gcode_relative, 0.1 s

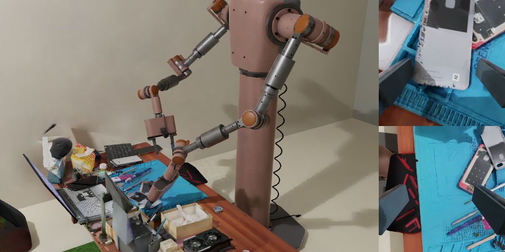R 406 -135 152, -5 42 -91, 99 14 1, 78. L 529 94 27, 23 -48 -84, -79 -60 12, 78. Camera 941 1681 964, -32 -88 -34, -94 34 0

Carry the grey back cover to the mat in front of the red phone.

T2 G91 G1 X0.3 Y-0.4 Z0.2 A0.0 B0.0 C0.0 S77.9
